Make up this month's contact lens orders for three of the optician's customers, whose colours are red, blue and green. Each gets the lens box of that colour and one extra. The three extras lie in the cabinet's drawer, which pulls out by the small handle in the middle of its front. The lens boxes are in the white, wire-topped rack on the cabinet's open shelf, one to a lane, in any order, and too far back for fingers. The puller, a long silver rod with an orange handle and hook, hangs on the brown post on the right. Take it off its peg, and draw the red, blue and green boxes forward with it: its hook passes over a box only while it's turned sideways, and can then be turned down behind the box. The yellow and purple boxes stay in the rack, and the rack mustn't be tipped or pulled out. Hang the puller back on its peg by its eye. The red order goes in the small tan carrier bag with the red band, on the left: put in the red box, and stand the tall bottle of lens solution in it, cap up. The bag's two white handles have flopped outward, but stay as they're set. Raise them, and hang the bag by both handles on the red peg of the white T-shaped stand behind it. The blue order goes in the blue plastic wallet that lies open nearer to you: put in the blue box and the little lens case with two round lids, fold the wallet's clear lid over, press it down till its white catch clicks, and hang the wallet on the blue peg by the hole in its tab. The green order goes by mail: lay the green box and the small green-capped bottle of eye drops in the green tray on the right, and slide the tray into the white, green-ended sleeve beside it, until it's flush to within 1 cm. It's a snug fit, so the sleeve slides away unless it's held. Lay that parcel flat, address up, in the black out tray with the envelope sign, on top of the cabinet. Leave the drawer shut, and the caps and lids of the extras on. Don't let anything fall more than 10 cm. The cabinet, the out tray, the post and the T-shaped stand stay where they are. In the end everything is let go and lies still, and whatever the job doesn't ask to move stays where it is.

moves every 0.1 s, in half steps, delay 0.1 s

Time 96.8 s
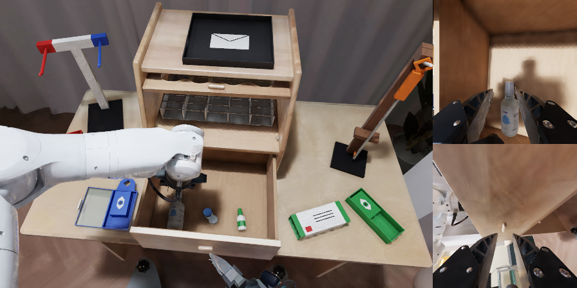C556 R497683287436517575511599487028e595627198 L471688335480597515598520498043e418593299

L498552498
L500548500
L500534498
L500522498
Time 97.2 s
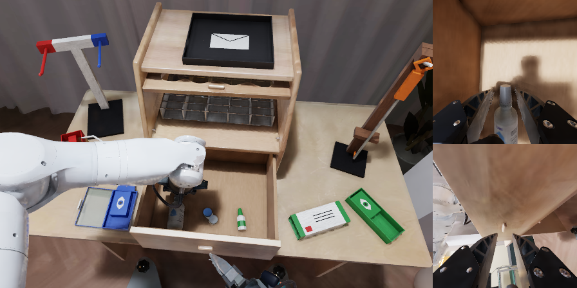C556 R497683287436517575511599487028e595627198 L472697335480597515598520498043e421598299

L500510500500498500460
L500504500500500500460
L500502500500500500473
L500502500500500500477
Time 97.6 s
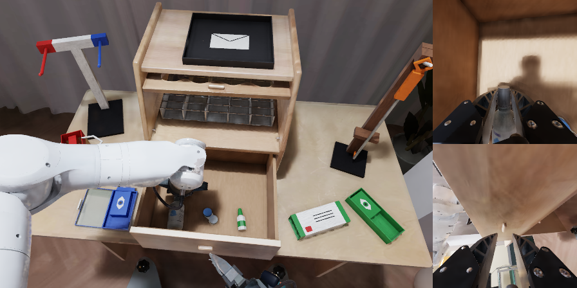C556 R497683287436517575511599487028e595627198 L472699335480597515598521498023e421599299

L500502500500500500477
L500502498500500500477
L500490498
L500478500
L500454502
L500436502
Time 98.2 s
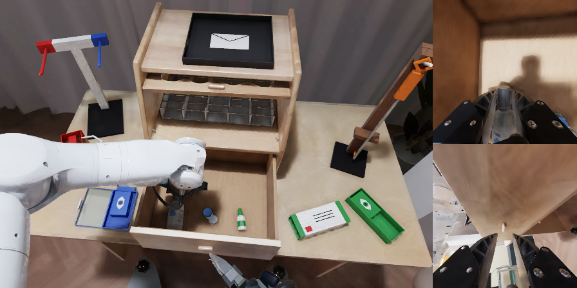C556 R497683287436517575511599487028e595627198 L471696335479597514598521498023e421598299

L502444504
L502462502
L502480500
L500492502
